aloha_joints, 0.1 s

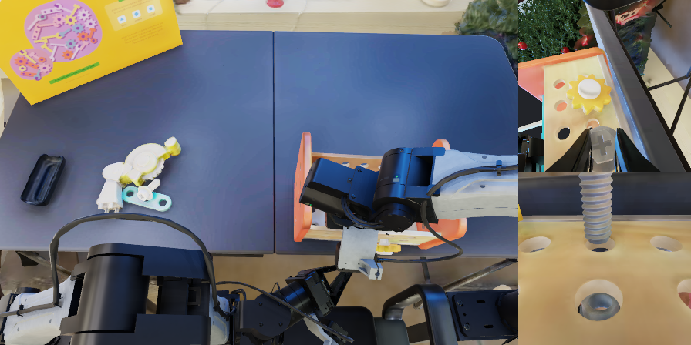R joints 69 98 67 -53 22 -108, 175 -121 73, 38 -4 -92, 8 100 -1, 32. L joints -91 137 50 80 -29 103, 76 -109 29, 47 -88 -9, 20 21 -96, 20. Camera -71 52 670, 48 -3 -88, -4 -100 1
[-1.585, 2.387, 0.881, 1.399, -0.502, 1.804, 0.20, 1.199, 1.707, 1.172, -0.921, 0.380, -1.885, 0.32]

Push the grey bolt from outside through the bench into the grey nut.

[-1.590, 2.383, 0.883, 1.404, -0.519, 1.805, 0.00, 1.199, 1.707, 1.172, -0.921, 0.380, -1.885, 0.22]
